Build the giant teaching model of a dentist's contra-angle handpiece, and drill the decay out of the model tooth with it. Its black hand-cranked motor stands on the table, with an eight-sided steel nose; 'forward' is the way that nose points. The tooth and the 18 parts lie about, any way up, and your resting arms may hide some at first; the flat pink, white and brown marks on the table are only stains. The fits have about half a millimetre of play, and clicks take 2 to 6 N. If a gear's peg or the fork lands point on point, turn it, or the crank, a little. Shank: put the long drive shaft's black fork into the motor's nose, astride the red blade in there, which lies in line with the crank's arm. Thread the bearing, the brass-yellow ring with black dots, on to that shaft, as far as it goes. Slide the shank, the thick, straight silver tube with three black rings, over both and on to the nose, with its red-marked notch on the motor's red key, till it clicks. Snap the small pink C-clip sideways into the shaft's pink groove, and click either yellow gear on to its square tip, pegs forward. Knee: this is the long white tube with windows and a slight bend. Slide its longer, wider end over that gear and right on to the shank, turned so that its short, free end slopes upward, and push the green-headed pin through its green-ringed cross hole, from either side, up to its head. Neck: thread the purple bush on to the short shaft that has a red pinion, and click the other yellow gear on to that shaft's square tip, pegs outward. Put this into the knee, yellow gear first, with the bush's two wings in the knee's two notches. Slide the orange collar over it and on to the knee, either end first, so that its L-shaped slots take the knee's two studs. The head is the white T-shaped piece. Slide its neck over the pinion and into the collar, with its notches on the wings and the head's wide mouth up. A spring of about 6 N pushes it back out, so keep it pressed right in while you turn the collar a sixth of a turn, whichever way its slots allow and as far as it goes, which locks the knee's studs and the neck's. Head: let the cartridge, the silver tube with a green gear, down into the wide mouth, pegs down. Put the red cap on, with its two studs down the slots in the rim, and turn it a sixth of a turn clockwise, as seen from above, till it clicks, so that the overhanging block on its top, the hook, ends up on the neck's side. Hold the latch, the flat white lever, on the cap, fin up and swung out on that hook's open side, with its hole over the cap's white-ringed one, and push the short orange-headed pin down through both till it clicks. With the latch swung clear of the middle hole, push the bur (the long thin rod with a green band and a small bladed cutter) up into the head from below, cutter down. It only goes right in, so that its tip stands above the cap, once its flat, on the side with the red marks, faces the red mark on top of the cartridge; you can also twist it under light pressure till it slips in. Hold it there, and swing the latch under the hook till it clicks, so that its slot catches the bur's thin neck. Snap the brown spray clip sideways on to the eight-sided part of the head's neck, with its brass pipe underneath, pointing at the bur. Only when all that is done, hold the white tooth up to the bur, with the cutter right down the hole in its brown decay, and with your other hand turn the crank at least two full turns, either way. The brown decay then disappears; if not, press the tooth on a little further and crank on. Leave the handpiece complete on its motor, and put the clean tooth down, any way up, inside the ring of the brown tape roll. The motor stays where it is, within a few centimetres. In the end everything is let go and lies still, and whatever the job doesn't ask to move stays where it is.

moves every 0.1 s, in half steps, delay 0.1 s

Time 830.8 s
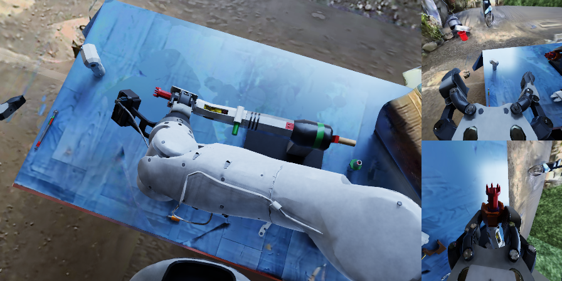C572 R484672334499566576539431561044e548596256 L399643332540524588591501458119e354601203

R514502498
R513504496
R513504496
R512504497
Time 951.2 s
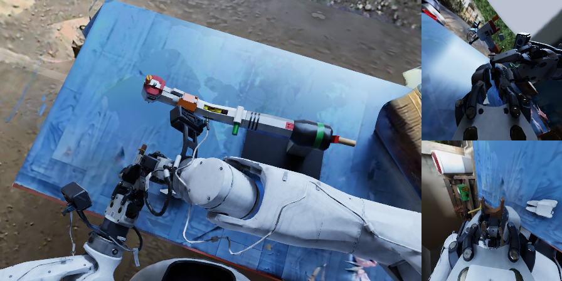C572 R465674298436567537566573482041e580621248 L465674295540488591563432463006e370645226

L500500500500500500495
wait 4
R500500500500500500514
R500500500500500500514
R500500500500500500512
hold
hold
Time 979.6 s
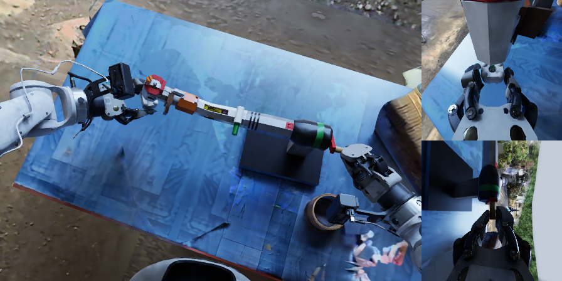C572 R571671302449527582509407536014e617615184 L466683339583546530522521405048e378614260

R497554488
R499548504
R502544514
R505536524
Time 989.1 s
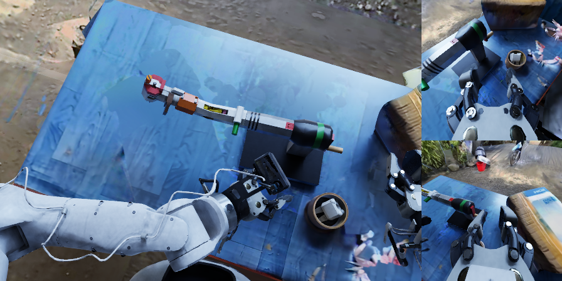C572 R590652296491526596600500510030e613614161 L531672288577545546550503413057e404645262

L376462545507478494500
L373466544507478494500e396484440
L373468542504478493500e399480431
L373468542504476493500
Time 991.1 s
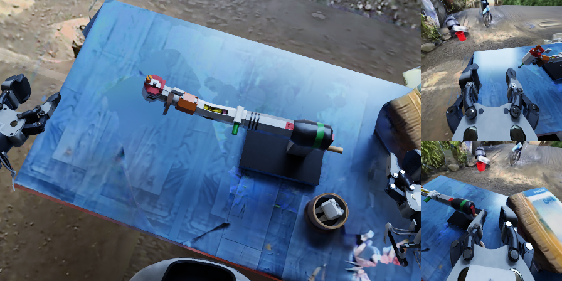C572 R590652296491526596600500510030e613614161 L421644327540524588591502458057e357586216

hold
hold
hold
hold
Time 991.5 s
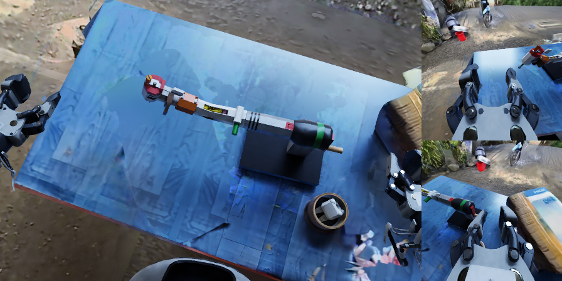C572 R590652296491526596600500510030e613614161 L421644328540524588591502458057e357586216

hold
hold
hold
hold
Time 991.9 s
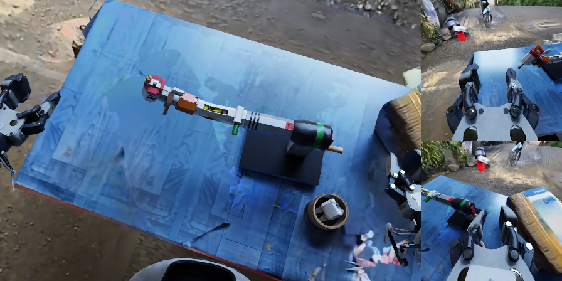C572 R590652296491526596600500510030e613614161 L421644328540524588591502458057e357586216

hold
hold
hold
hold
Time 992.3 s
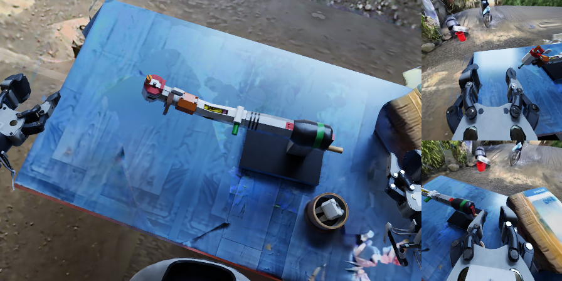C572 R590652296491526596600500510030e613614161 L421644328540524588591502458057e357586216

done
